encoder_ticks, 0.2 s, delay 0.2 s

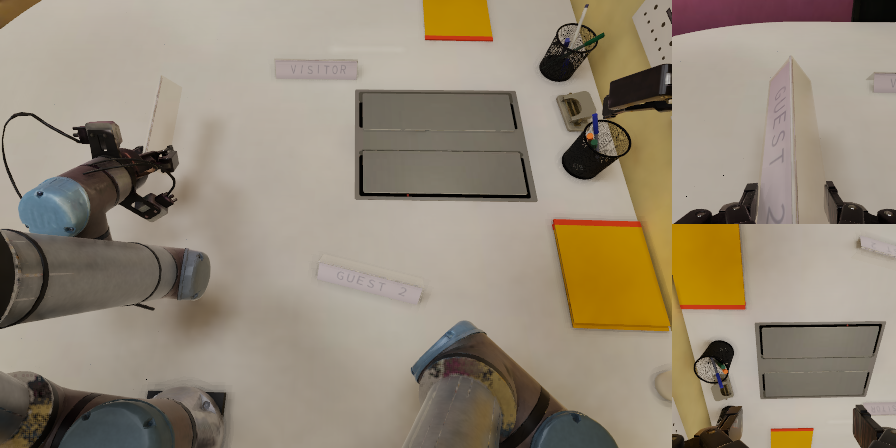R joints 46 -126 111 -94 -70 -40, 374 -332 412, 46 3 -89, 0 100 4, 88. L joints 84 -74 147 -211 -86 -183, 509 385 104, 74 1 -67, 1 -100 0, 56. Camera 76 2 765, 39 2 -92, 2 -100 -1
2567,610,3315,982,1252,1594,88,3007,1207,3719,-355,1073,-37,56

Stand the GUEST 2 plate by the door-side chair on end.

2567,610,3315,982,1252,1594,88,3021,1015,3537,242,1048,-38,35
